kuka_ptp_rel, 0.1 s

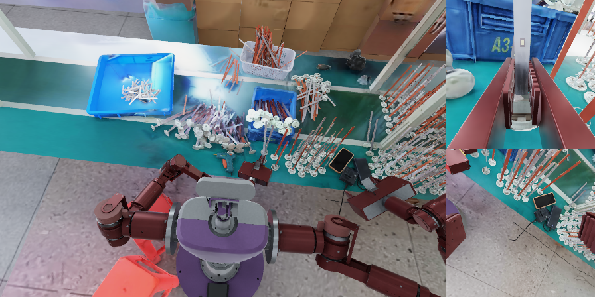R joints 142 31 -61 -117 138 106 4, 183 -473 485, 57 1 -82, 48 -81 33, 92. L joints 17 108 38 -79 11 83 -132, 479 -189 73, 92 -36 -17, -33 -93 18, 9. Camera -160 -2 1329, 47 3 -88, 8 -100 2

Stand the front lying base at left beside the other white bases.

L: PTP_REL {A1 1.72, A2 -0.17, A3 1.44, A4 1.66, A5 4.22, A6 -0.06, A7 0.45}
L: GRIP(0.0)
